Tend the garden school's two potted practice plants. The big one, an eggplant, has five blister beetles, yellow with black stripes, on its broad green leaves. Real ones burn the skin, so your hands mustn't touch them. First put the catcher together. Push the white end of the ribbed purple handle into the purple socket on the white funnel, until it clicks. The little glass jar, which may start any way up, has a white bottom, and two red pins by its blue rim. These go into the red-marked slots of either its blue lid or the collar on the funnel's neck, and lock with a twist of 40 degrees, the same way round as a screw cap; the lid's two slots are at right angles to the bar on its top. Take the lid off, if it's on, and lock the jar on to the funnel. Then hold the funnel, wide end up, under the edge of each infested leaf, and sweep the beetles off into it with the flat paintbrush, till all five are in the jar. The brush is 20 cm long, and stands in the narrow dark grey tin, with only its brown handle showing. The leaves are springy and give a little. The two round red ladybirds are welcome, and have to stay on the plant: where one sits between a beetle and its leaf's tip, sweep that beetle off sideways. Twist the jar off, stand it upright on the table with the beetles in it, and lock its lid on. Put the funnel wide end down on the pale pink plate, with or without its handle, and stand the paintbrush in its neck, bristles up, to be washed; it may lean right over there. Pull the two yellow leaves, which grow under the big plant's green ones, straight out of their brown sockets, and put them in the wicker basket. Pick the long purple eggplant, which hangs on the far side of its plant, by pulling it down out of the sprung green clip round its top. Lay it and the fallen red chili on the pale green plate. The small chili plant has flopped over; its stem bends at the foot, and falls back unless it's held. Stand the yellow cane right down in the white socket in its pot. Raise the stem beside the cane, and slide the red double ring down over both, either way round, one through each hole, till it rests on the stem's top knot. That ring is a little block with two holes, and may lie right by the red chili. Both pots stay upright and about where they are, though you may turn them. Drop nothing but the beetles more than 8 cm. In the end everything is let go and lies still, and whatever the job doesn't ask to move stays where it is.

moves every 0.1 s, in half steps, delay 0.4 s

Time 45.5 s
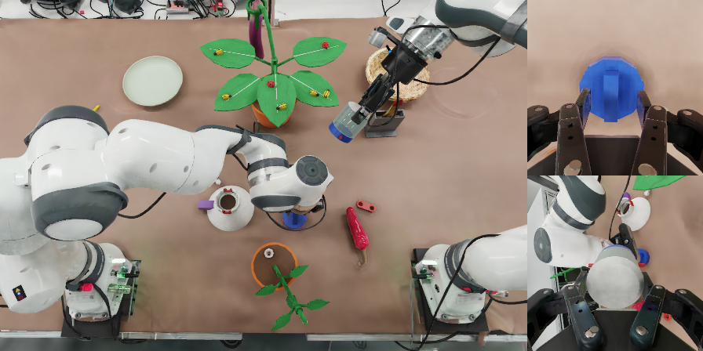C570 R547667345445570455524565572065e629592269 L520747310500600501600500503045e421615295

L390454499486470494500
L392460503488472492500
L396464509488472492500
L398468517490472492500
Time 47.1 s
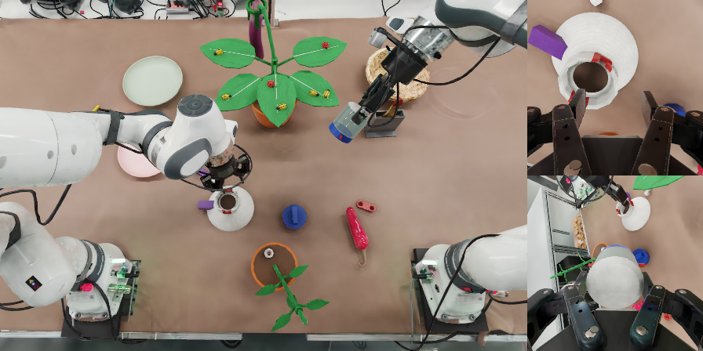C570 R547667345445570454525565572065e629592269 L471728325511598486585498552054e384593281

L428526545492474490500
L436534544494474490500
L438542546494474490500
L460534532494482492500
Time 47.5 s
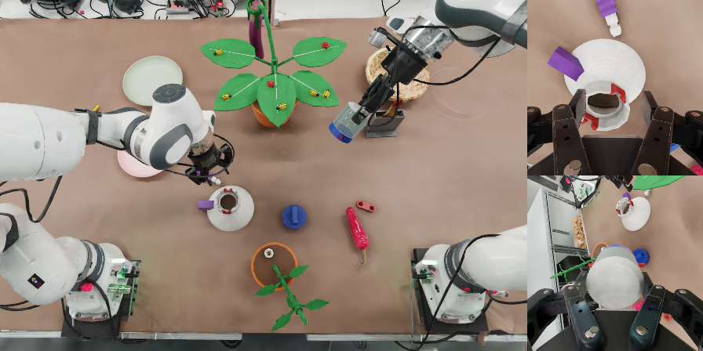C570 R547667345445570454525565572065e629592269 L459729333515598484578498563054e380593280

L462542534494482492500
L466550538494482492500
L464556542492480494500
L466554538492484496500
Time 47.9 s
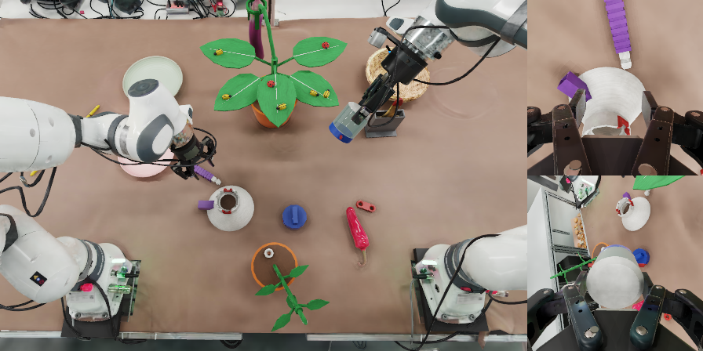C570 R547667345445570454525565572065e629592269 L448734340520596483569498573054e378593282

L472550536494486496500
L480544534496488494500
L488536530496488494500
L490532528496490494500
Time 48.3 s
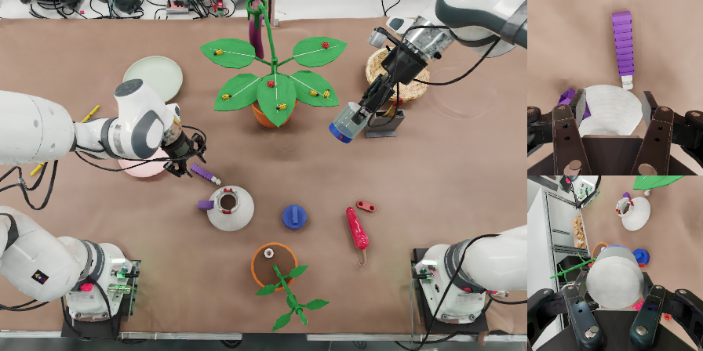C570 R547667345445570454525565572065e629592269 L441739344524596483562498579054e379593285

L494528526496492496500
L496524526496494496500
L500522528498494496500
L500522528498494494500
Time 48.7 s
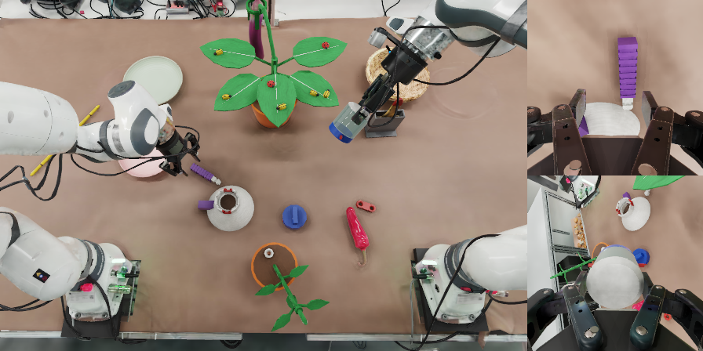C570 R547667345445570454525565572065e629592269 L436744347526595483556499583054e380594290

L500524528498494494500
L502522524498496494500
L504518522
L508514520
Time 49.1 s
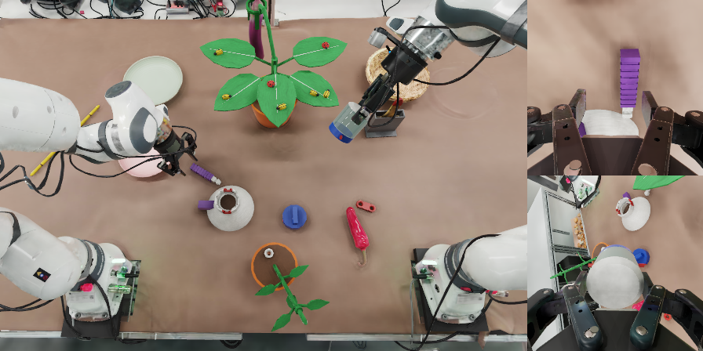C570 R547667345445570454525565572065e629592269 L434746348527595483554500584054e381595292

L510512520
L510512520
L510512518
L510512518
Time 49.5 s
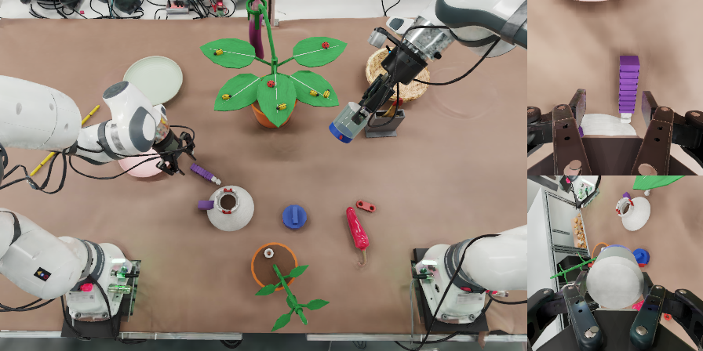C570 R547667345445570454525565572065e629592269 L433747349528595483552500585054e381595293

L510512518
L510512518
L510512518
L508512516
L506512512
L504508506
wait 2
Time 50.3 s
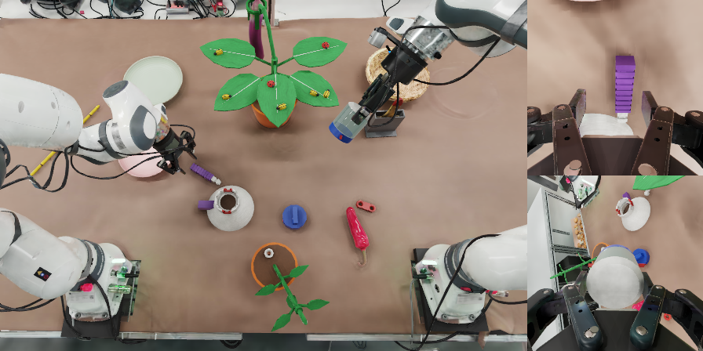C570 R547667345445570455525565572065e629592269 L434747350529594483552499585054e382596294

L500494498
L500492496
L500492496
L500492496
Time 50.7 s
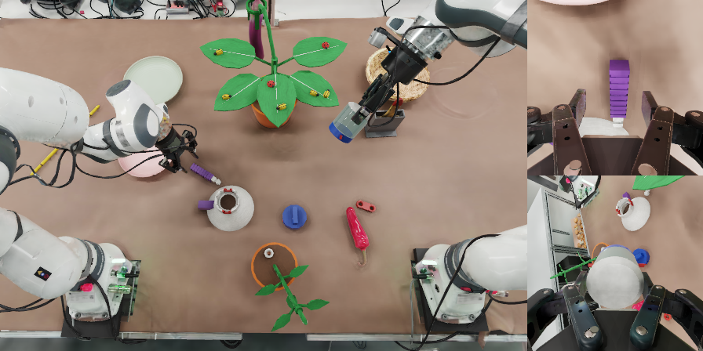C570 R547667345445570455525565572065e629592269 L434749352529594482552500585054e383597297

L500492496
L500492496
L500492496
L500492496
L500492496
L500492496
L498492496
L498494496
L498496494
L496500492
L496500492
L496500492
L496500492
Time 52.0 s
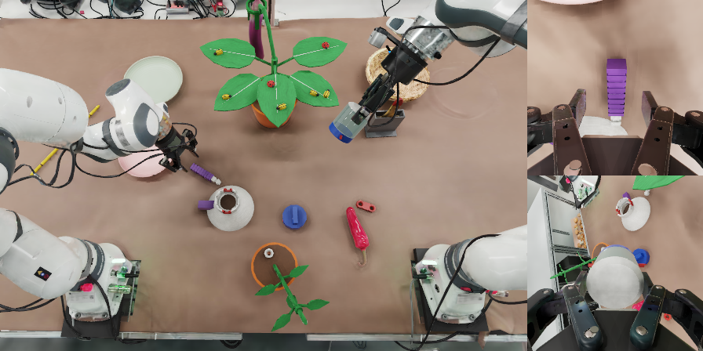C570 R547667345445570455525565572065e629592269 L435749352530594483552499585054e383597297

L496500492
L496500492
L496500492
L496500492
L498500494
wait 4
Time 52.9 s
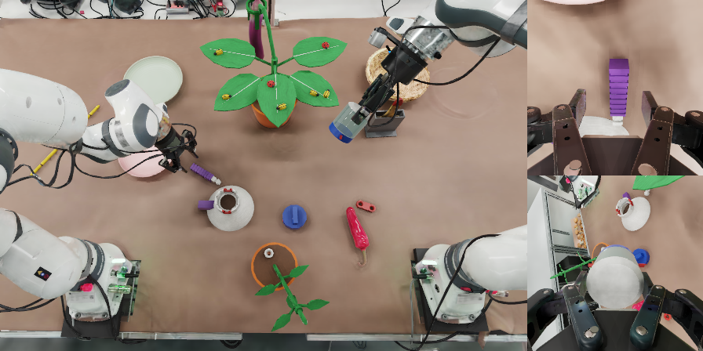C570 R547667345445570455525565572065e629592269 L434749352530594483552499585054e383597296

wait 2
L502502500
L504506500
L508518498
L512530496
L516542496
L516552498
L514558500
L510554504
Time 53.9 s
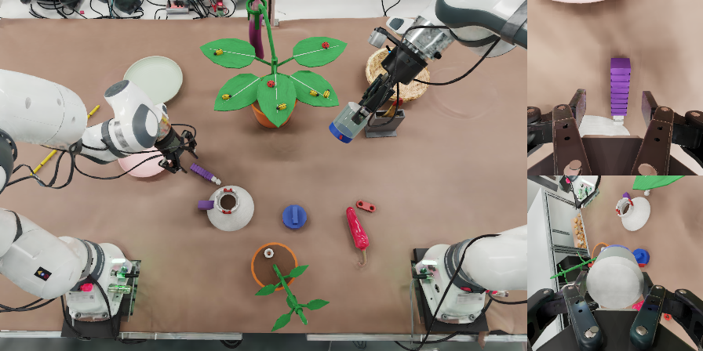C570 R547667345445570455525565572065e629592269 L434749351530594483551499586054e383597296

L510552506
L512548510
L516546512
L518546514
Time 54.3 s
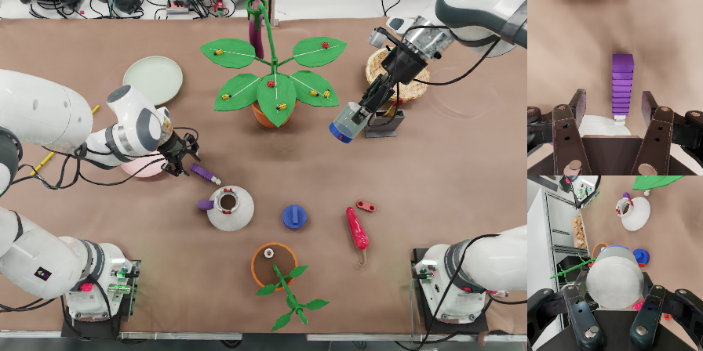C570 R547667345445570455525565572065e629592269 L436751349531594483551499586054e384597297

L518542514
L518540514
L518540514
L516536516
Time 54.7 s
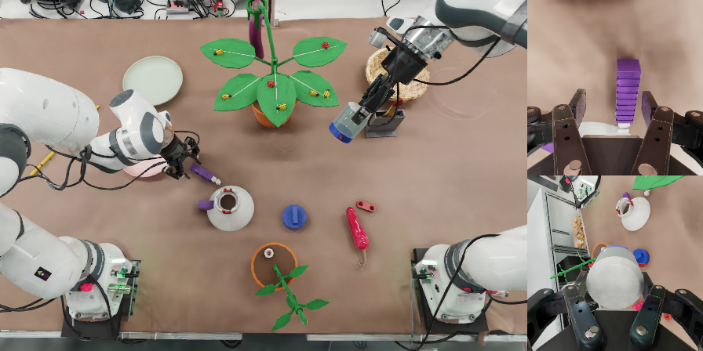C570 R547667345445570455525565572065e629592269 L436754348530594483551499586054e386598300

L514534516
L512532516
L512530514
L512530514
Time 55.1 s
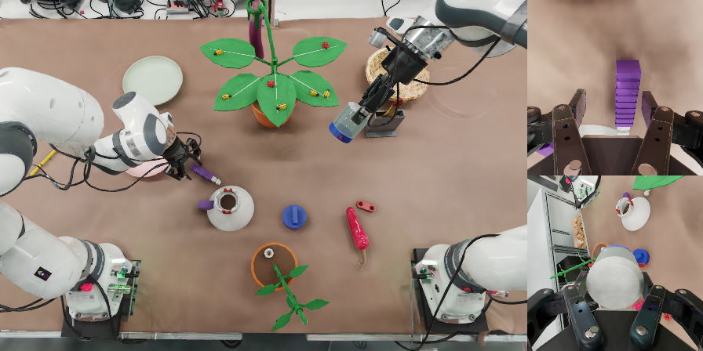C570 R547667345445570455525565572065e629592269 L437756348530594483551499586054e387599301

L512528514
L512528514
L512528514
L512528514500502502460
L512528514500502502460
L510528512500502502460
L508526508498502502464
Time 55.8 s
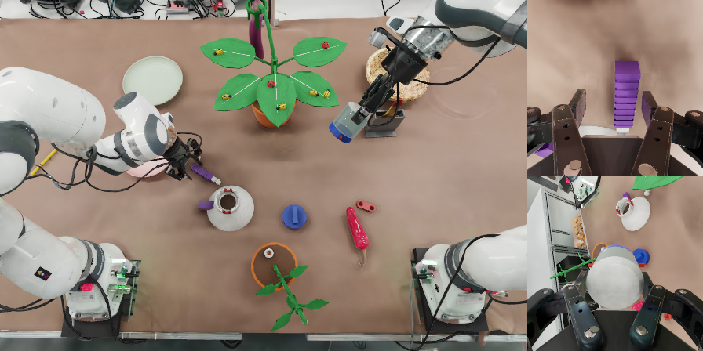C570 R547667345445570455525565572065e629592269 L437757348530594483551499586054e388600302

L506526506498502502477
L504526504498502502477
L504526504498502502477
L504526504
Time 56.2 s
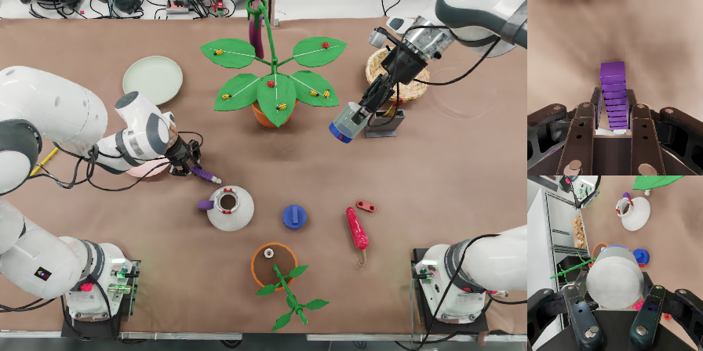C570 R547667345445570455525565572065e629592269 L438757349530594483552499586023e388600303

L504526504
L504526504
L504526504
L504526504
L504526502
L502526502
L502526502
L502526502
L502526502
L502526502
L502526502
L502526502498500504517
L502526502498500504517
L502526502498500504517
L502524502498500504509
L504518504
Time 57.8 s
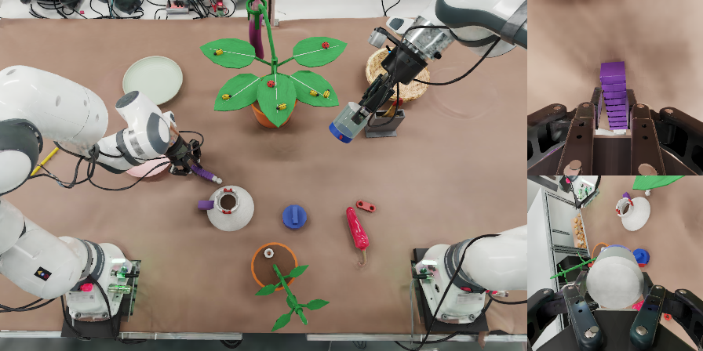C570 R547667345445570455525565572065e629592269 L438757350531594483552498586023e389600303

L504512504
L504508504
L502504504
hold
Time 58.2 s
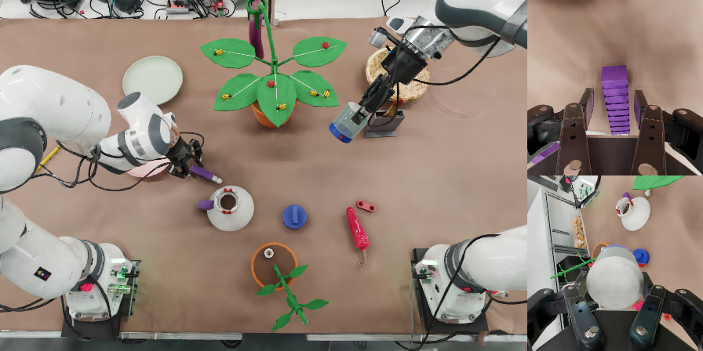C570 R547667345445570455525565572065e629592269 L438759349530594483552499586040e389601304

hold
hold
hold
hold
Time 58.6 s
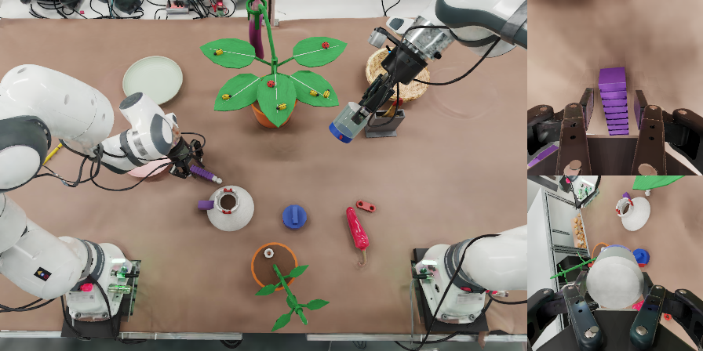C570 R547667345445570455525565572065e629592269 L438760350529594482552500585040e390602305

hold
hold
hold
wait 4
L498500500500502500460
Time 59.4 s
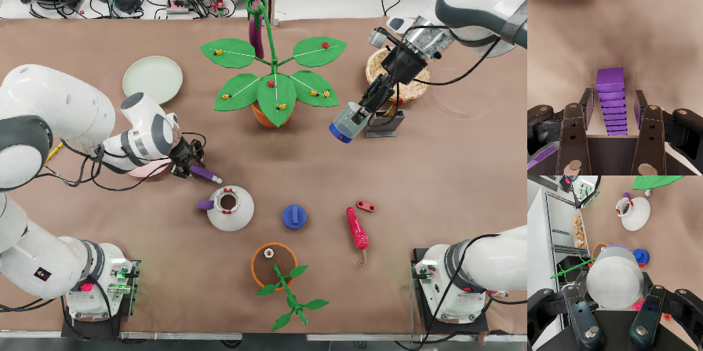C570 R547667345445570455525565572065e629592269 L439760350529594482552500585040e390602306

L498500500500502500460
L498500500500502500462
L498500500500502500477
L498500498500500500477
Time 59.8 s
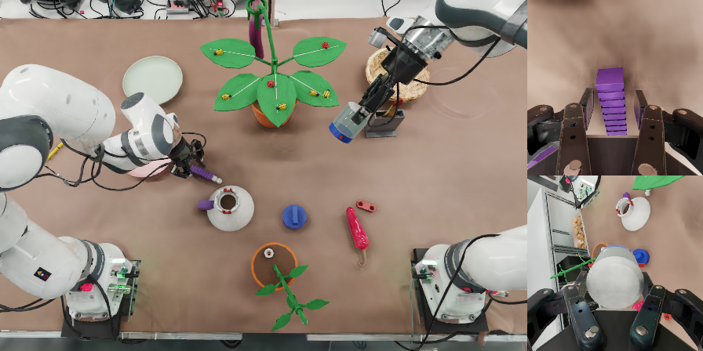C570 R547667345445570455525565572065e629592269 L439760350529594482552500586039e391602306

L498500498500500500477
L498500498
L498500498
L498500498
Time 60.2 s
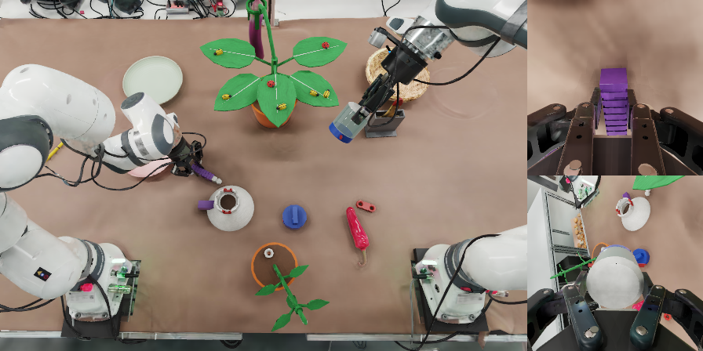C570 R547667345445570455525565572065e629592269 L439760350529594482552500585024e391602306

L498500498
L498500498
L498500498
L498500498
L498500498
L498500498
L498500498
L498500498
L498500498
L498500498
L498500498
L498500498
L498500498
L498500498
L498500498
L498500498
L498500498
L498500498
R492504498502498500490 L498494498
R484506494504498498490 L498490498
R462514484508494494490 L498476498
R444520476514492490490 L498462498
R428526469516490486490 L494450496
R420530465520488482490 L494438492500498498490
R428530469520488480490 L494432488
R432534470520486480490 L486436474498494498490
R434536476520486480490 L476446464498490498490
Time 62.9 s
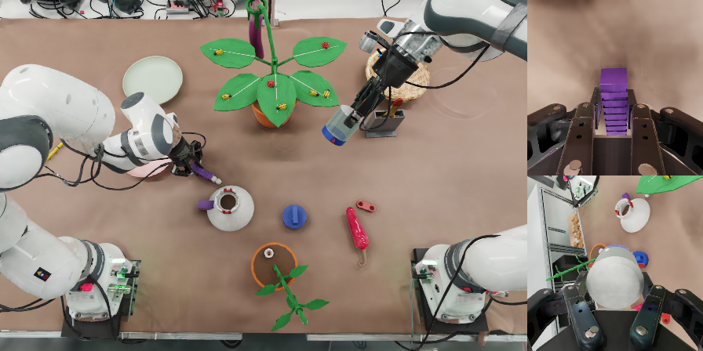C570 R541668343447573456524562575065e629592268 L438760350528594483552500586024e390602305

R434538480520486480490 L468454458498486498490
R430544483520486480490 L458468446498482498490
R426550485518486482490 L452478442500476498490
R422552487516484482490 L448486440502472498490
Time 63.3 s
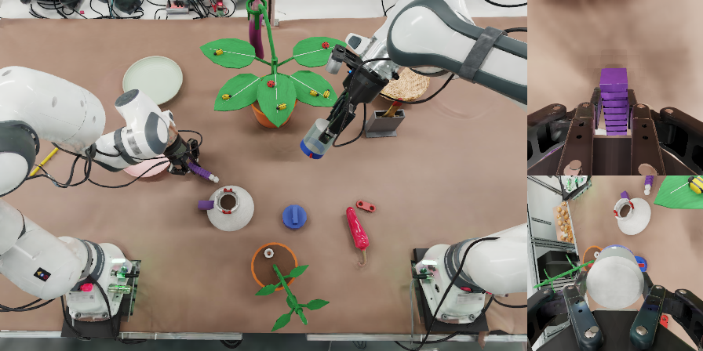C570 R529672336454579460524554580065e627592267 L437756350529594483550500586023e388600302

R420556489516484484490 L452490444502476496490
R418560489516484484490 L460490450504480496490
R418560491514484486490 L468488458504484496490
R416562489514484486490 L482484470506488494490
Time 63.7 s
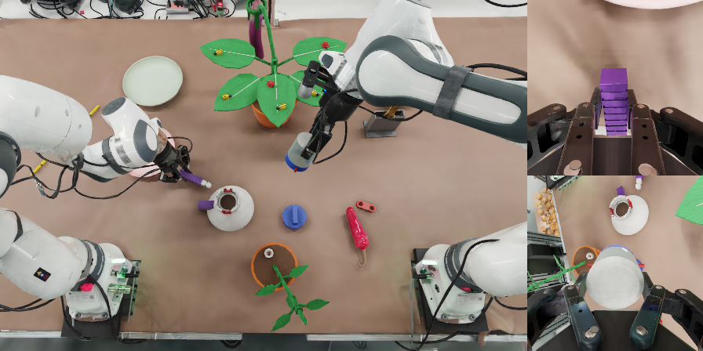C570 R519677329463587468523542588065e624592267 L429755342529594484541503591023e384597296

R414562489514484486490 L492482480506492494490
R414562489514484486490 L500480488506496494490
R412564491514484486490 L508478496506498494490
R410568495514484488490 L514476502506500494490
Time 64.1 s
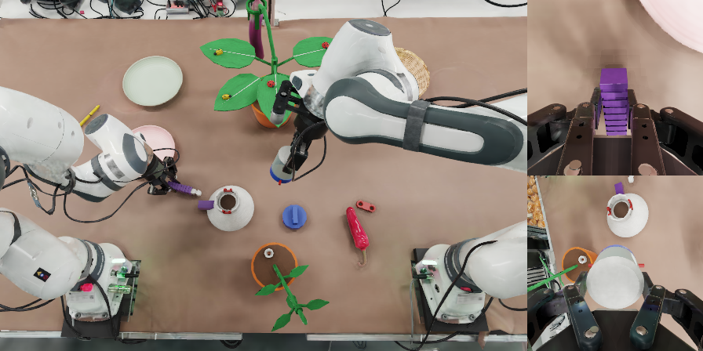C570 R509685324471592474521533592065e620593271 L420757334529595486529505595023e382595292

R410568499512486488490 L516474504506502492490
R408572501512486488490 L518474506506502492490
R408576505512486488490 L518474506506502492490
R408578507512486488490 L518474504506502492490
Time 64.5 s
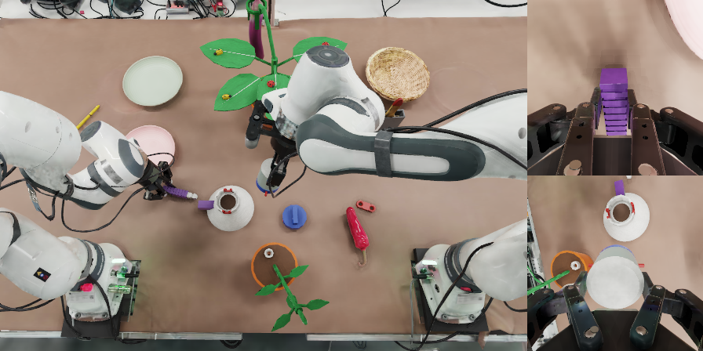C570 R499693320478596481516523596065e614594278 L417758331529595487526505596023e382595291

R406582507512486488490 L518474504506502492490
R410580509512488488490 L518474504506502492490
R418574513512488488490 L518474504506502492490
R432562516510492490490 L518474504506502492490
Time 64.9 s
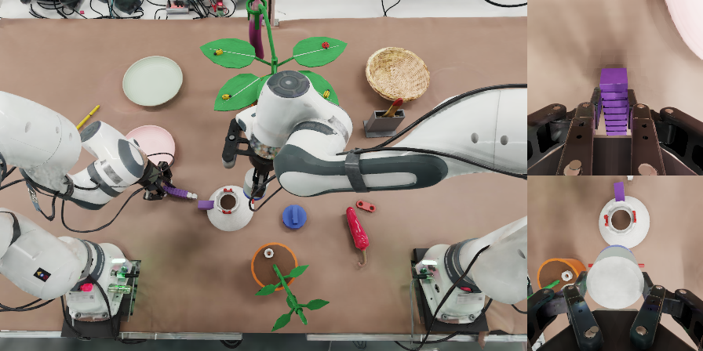C570 R489702317485598487512514598065e606598286 L417758331529595487526505596023e382595291

R444554518508492490490 L516476504506502494490
R454548520508494490490 L510482502504500496490
R462542520508494490490 L506488500
R468540518508494490490 L502496498
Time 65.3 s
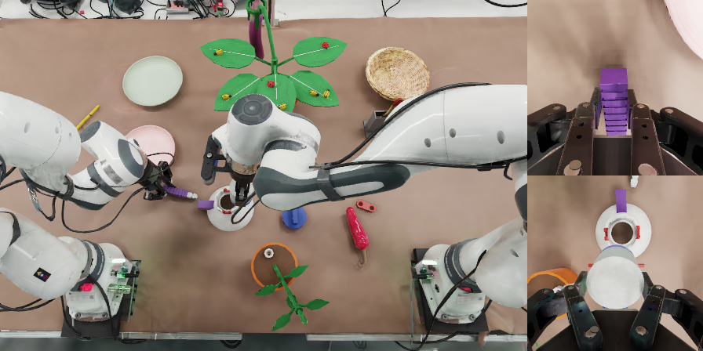C570 R479711315489599493507508599065e596604294 L418758331530595488526504596023e381595291

R472538518508494492490
R476536518506496492490
R478534518506496492490
R480534520506496490490
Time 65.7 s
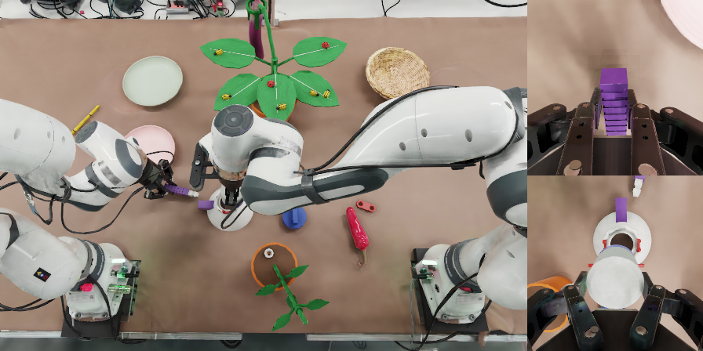C570 R473715315491600495505505600065e590609296 L419755332532594490527501596023e380594287

R480536520506496490490
R482532518506496492490
R486530518506498492490
R490528520506498492490
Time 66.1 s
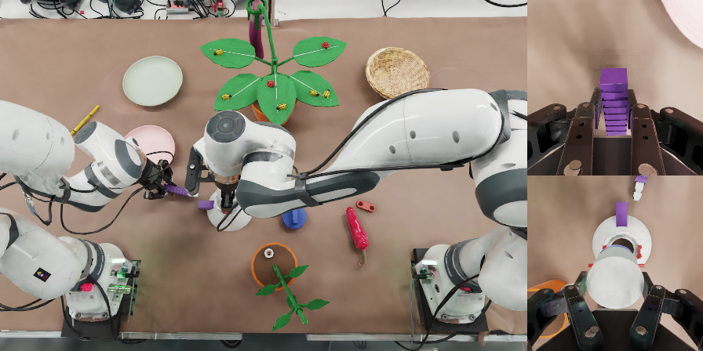C570 R470717315492600497503504600065e587611297 L419755332532594490527501596023e379594287

R494524520504498492490
R494522520504498494490
R494522520504498494490
R494524520504498494490
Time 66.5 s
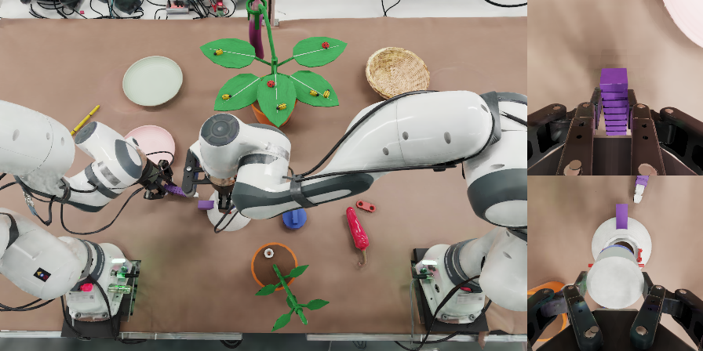C570 R469719315493600497502503600065e585613298 L419755332532594490527501596023e379594287

R494524520504498494490
R494524520504498494490
R494524520504498494490
R494524520504498494490
R494522516502498494490
R494518510
R494510504
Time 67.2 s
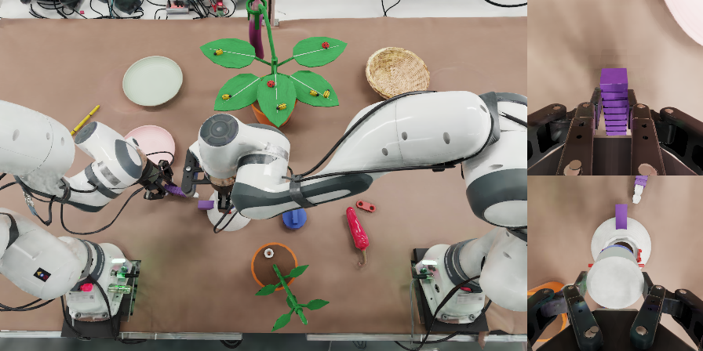C570 R469719315493600498502502600065e585613298 L419755331532594490527501596023e379594287

hold
hold
R502494498
R502494500
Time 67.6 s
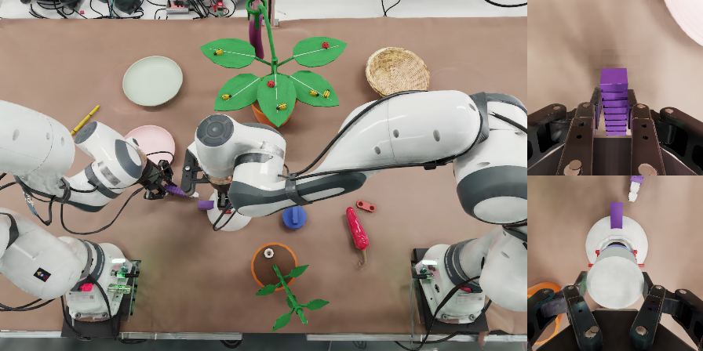C570 R468722317496600499502501600065e583615299 L419755331532594490527501596023e379594287

R504496500
R504498500
R504498500
R504498500
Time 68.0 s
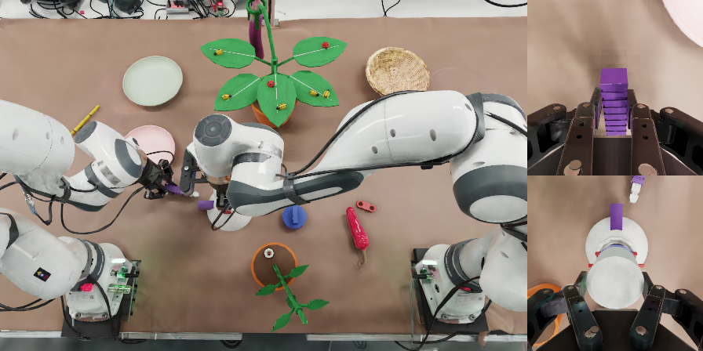C570 R468722317496600498502502600065e583616300 L419755332532594490526501597023e379594287

R504498500
R504498500
R504498500
R504498500
R504498500
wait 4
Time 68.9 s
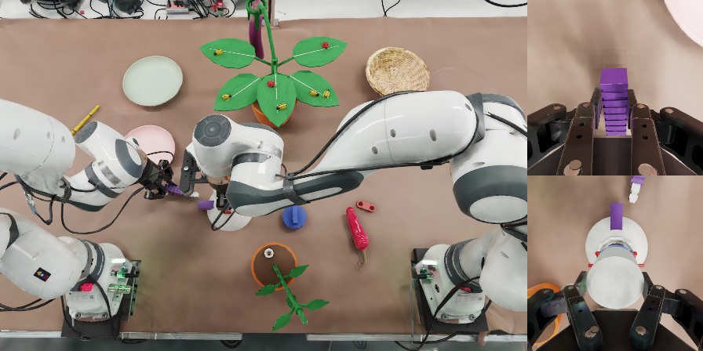C570 R468722317496600499502501600065e582616300 L419755332532594490526502596023e380594287

R502502500
R500506500
R498512500500502498490
R496516500
R494522498498502498490
R492520498
R490522500
R486522500496502498490
R486518502
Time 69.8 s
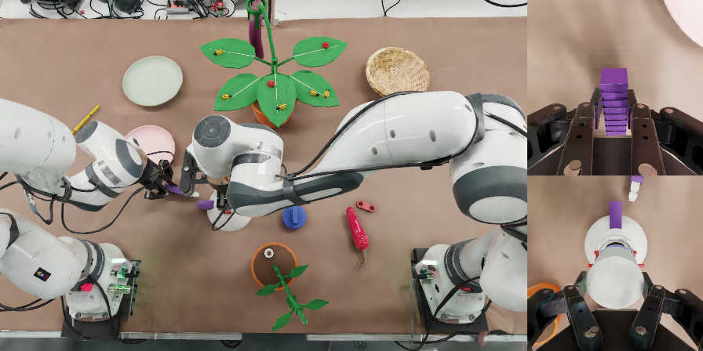C570 R468723317497600499502501600065e582616299 L419755332532594490526502597023e380594288

R486514500
R486512500
R488508500
R488508500
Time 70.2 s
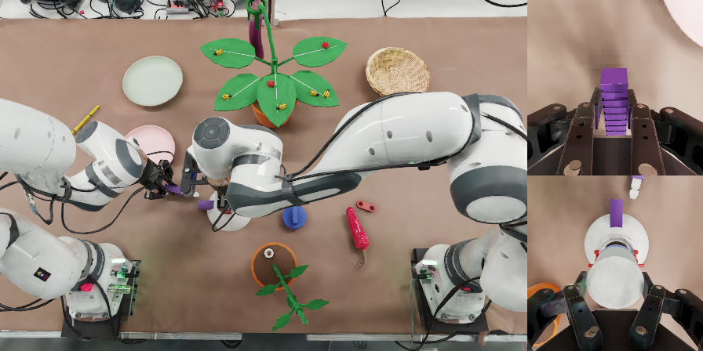C570 R468724317498600499502501600065e582617300 L419755332532594490526502597023e380594288

R488508500
R490508500
R490508500
R490510500
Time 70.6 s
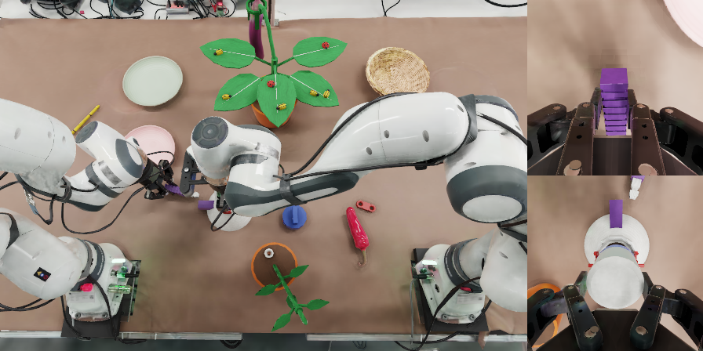C570 R468725317498600498503502600065e581618300 L419755332532594490526502597023e380594288

R490510500
R490510498
R490508498
R490508498
R490508500
R490508500
R490508500
R490508500
R490508500
R490508500
R492508500
R494506498
R498502498
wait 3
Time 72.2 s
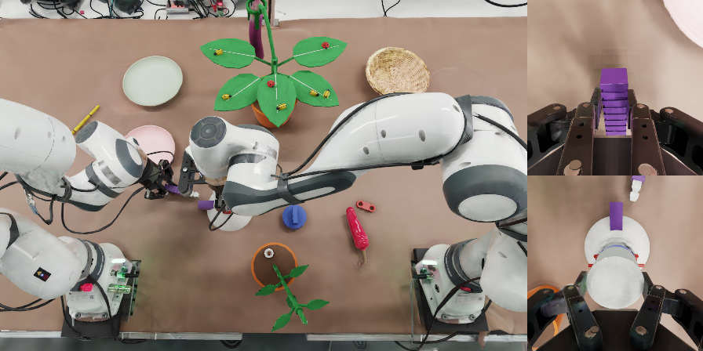C570 R467726317498600498503503600065e580619301 L419755332532594490526502597023e380594288

R500502500
R500504500
R500514500
R500522500
R500532500
R498536500
R496528500
R496526500
R496524500
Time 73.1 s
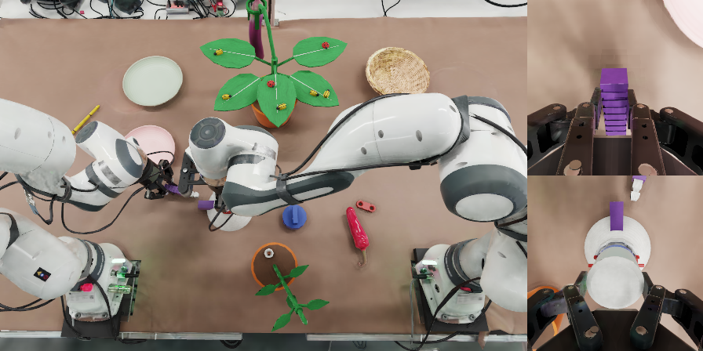C570 R467727317499600497503503600065e579620301 L419755332532594490526502597023e380594288

R496520500
R496520500
R496522500
R496520500
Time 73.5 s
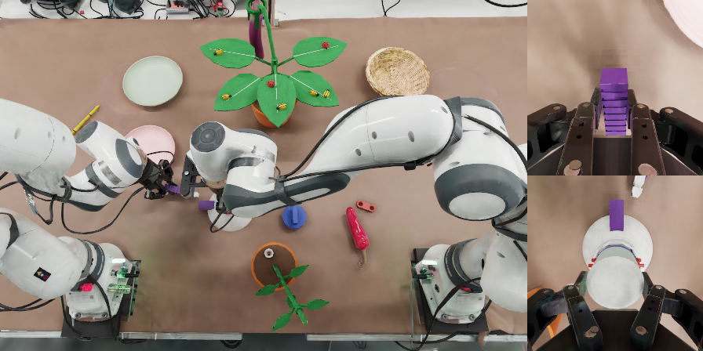C570 R467732317500600497503503600065e578621302 L419755332532594490526502597023e380594288

R496522500
R496526500
R498526500
R498526500
